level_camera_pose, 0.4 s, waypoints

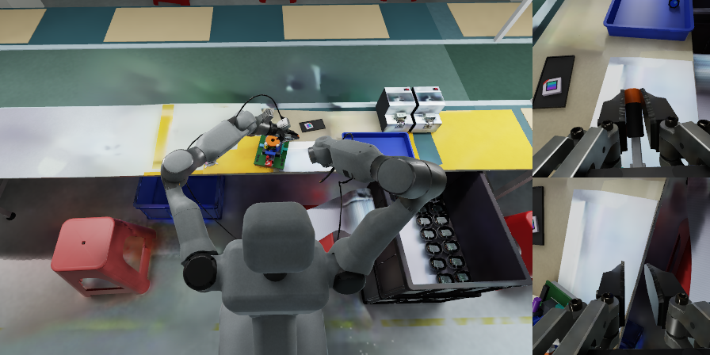R 252 1085 674, 14 90 41, 26 37 -89, 20. L 142 1103 811, 77 60 19, 23 1 -97, 12. Camera 1257, 0 88 47, 100 0 0
R563771418514590541526537411020 L536776453577560519523501403012

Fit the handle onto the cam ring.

L528775461585547523527500404000
